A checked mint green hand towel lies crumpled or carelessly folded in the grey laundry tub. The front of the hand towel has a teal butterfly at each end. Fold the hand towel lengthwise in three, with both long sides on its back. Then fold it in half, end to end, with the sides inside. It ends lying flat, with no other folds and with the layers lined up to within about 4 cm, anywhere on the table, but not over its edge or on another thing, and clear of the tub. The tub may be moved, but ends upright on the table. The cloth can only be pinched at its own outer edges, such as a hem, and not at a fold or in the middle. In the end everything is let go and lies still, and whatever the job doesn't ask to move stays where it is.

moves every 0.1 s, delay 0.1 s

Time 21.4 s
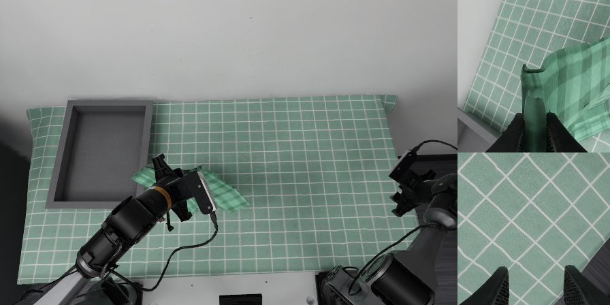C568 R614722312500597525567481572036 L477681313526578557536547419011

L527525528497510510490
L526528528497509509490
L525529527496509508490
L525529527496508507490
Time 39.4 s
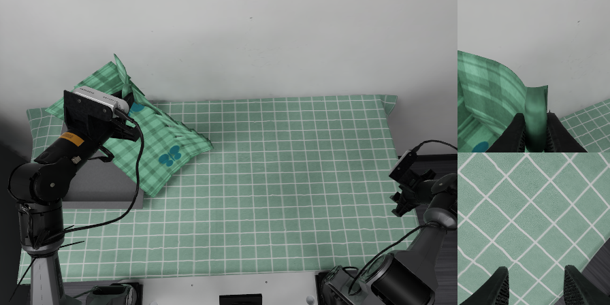C568 R614722312500597525567481572036 L447631336537529588592499461011

L482435482516499494490
L473455490511494495490
L465470496508490496490
L471483500504492498490
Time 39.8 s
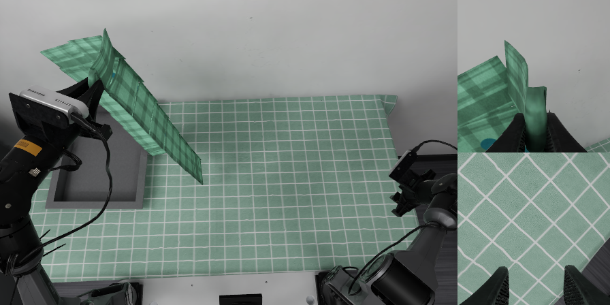C568 R614722312500597525567481572036 L439614331532516593594501467011

L468490501503491499490
L467493501503490499490
L466495502503489499490
L477495501503492499490
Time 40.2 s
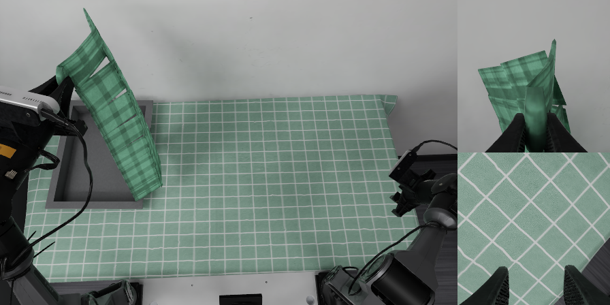C568 R614722312500597525567481572036 L426614331520516597598500480011

L481493500503494499490
L482491498504494499490
L482491498504494499490
L485492498504495499490
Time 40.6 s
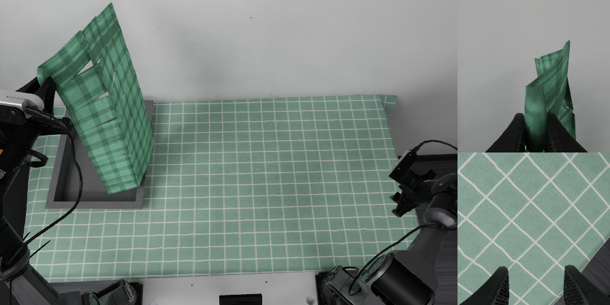C568 R614722312500597525567481572036 L420614331513516598599500486011

L488492499504496499490
L490491499504496499490
L491491499504497499490
L490491499504496499490
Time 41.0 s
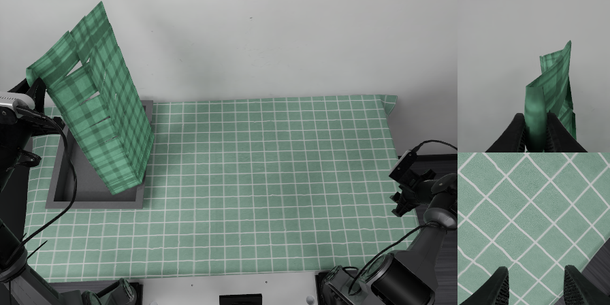C568 R614722312500597525567481572036 L417615331510516598599500490011

L489491499504496499490
L492491499504497499490
L494491499504498499490
L497491499504499499490
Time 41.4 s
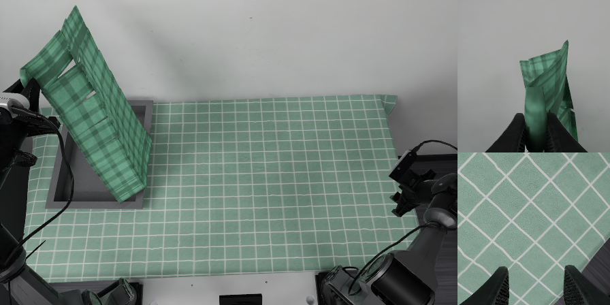C568 R614722312500597525567481572036 L415615330507516598600500493011

L498491499504499499490
L499491500504499499490
L499491500504499499490
L499491499503499499490
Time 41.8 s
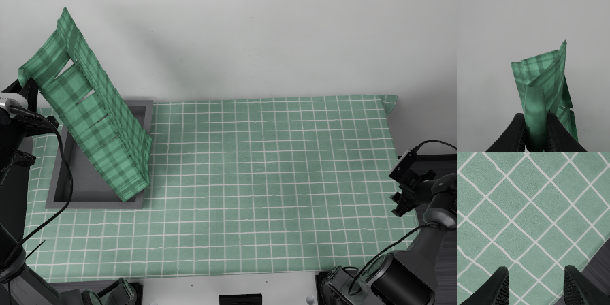C568 R614722312500597525567481572036 L414614330507515599600500493011

L499493499
L500495499
L500497500
hold
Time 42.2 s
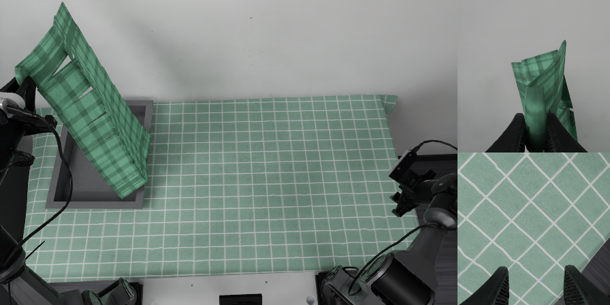C568 R614722312500597525567481572036 L414613330506514599600500494011

hold
hold
hold
hold
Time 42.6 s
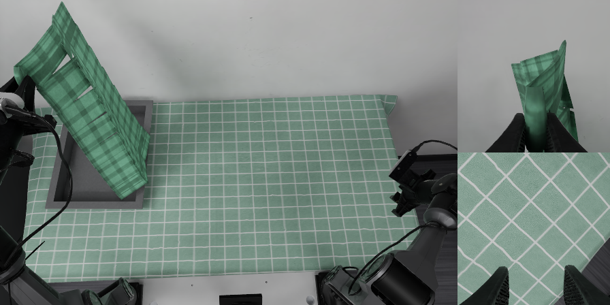C568 R614722312500597525567481572036 L415612330506513599600500494011

hold
hold
hold
hold
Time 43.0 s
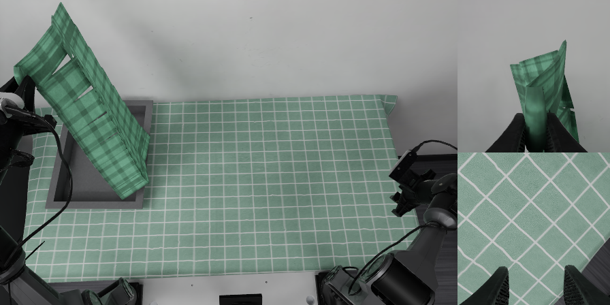C568 R614722312500597525567481572036 L415612330506513599600500494011

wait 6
L512510500498506501490
L525519500496511502490
L533525499495515502490
L540526496494517503490
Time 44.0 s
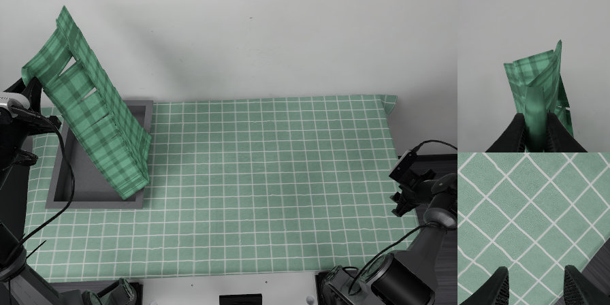C568 R614722312500597525567481572036 L418617332513517598599499487011

L543526494494518503490
L543526493493518503490
L543527492493518504490
L544528492493518504490
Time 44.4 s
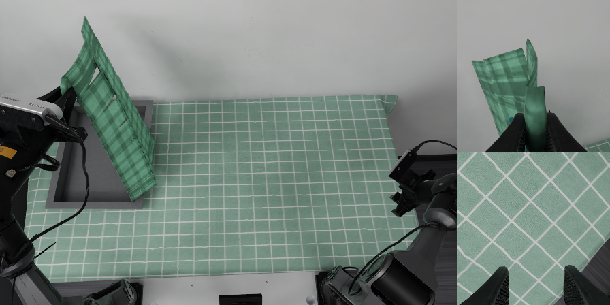C568 R614722312500597525567481572036 L430625332529524593595500470011

L544529491493517505490
L544529490493517506490
L542529489492516507490
L540530489492516507490
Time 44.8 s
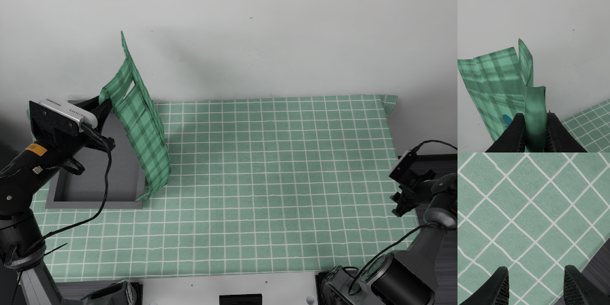C568 R614722312500597525567481572036 L444633331544531584588500453011

L528523491494511506490
L528524493494511506490
L531527494493512506490
L536532494491514507490
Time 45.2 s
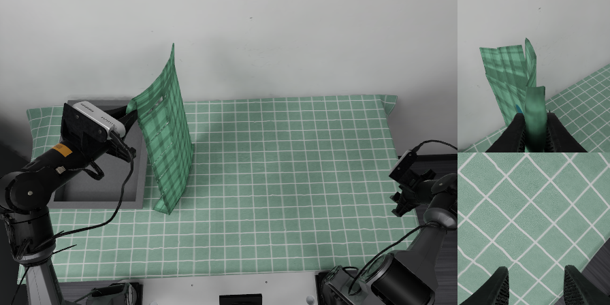C568 R614722312500597525567481572036 L455640329553538576582501443011

L526526495493511506490
L526527494493511506490
L530530493493512507490
L535534492493513508490
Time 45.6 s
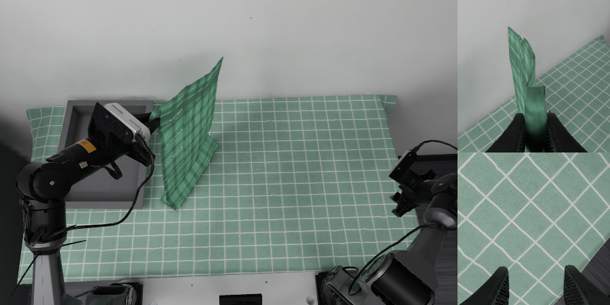C568 R614722312500597525567481572036 L464647329559546566574500433011

L526528494494510507490
L525527494495509507490
L528528494495510507490
L533532493495511508490
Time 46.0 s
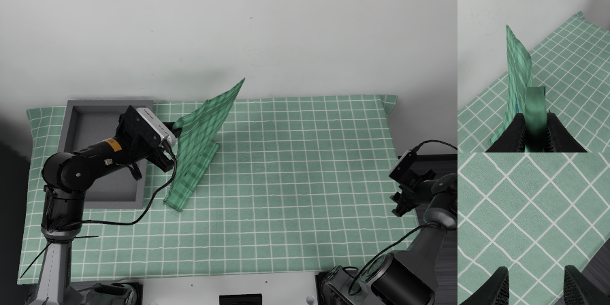C568 R614722312500597525567481572036 L474655328563554556566501425011

L524526495496508506490
L524527495496508506490
L527528494496509507490
L532531492495511508490
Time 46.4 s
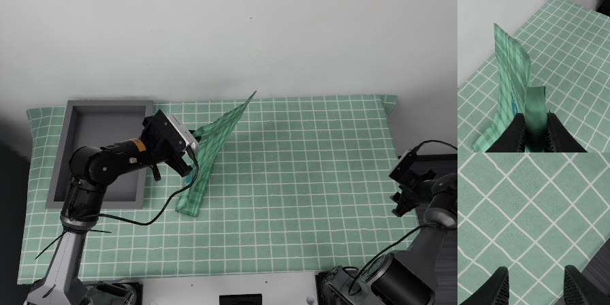C568 R614722312500597525567481572036 L483663327565560547559501419011

L525526494496509507490
L524525494496508507490
L527525493497509507490
L532528492497510507490
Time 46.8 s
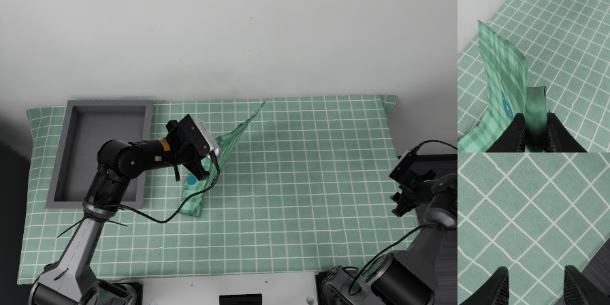C568 R614722312500597525567481572036 L492673326564567537550500414011

L524522493497508506490
L524522493498507506490
L526524492498507506490
L531527491498508507490
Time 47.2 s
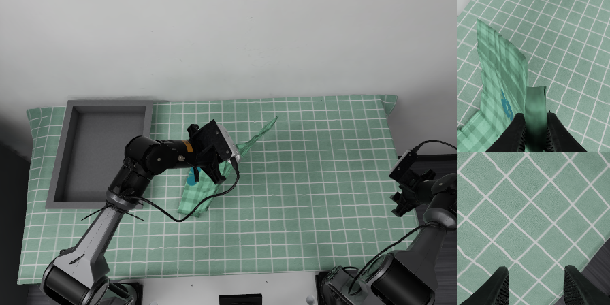C568 R614722312500597525567481572036 L501681325563572529543499410011

L524522493498506506490
L523522493499506506490
L526524492499506506490
L530527492499507507490
